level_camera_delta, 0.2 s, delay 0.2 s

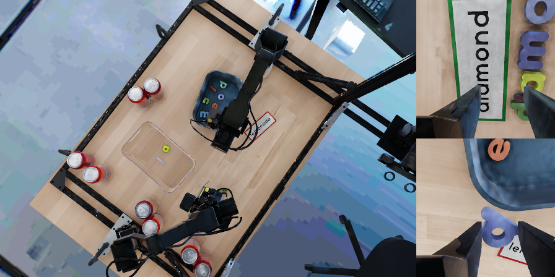R 86 1110 156, 1 100 0, 44 -1 90, 27. L -4 1171 -146, -1 100 -1, 89 1 -46, 33. Camera 1218, 1 99 11, 100 -1 0

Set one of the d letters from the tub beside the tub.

R496577416500513500489 L499500499500500500499
